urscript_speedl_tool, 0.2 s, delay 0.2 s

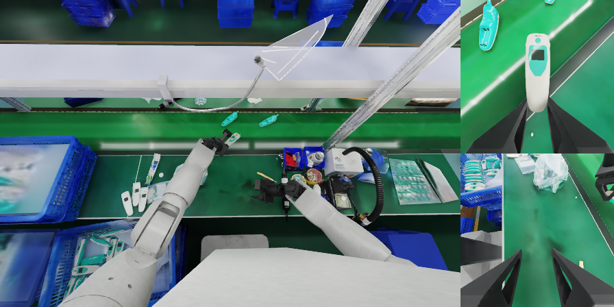R 132 849 211, -70 70 14, 17 -3 98, 52. L -18 897 483, 39 82 42, 73 0 -68, 31. Base. Camera 963, 1 90 44, 100 -2 0

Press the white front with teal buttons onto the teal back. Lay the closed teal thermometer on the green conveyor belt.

speedl(in_tool([0.000, 0.000, 0.000, 0.00, 0.00, 0.00]), a=5) # right
rq_move(103) # right
speedl(in_tool([0.000, -0.004, 0.062, 0.04, 0.02, -0.12]), a=5) # left
rq_move(195) # left
set_base([0.000, 0.000, 0.00])
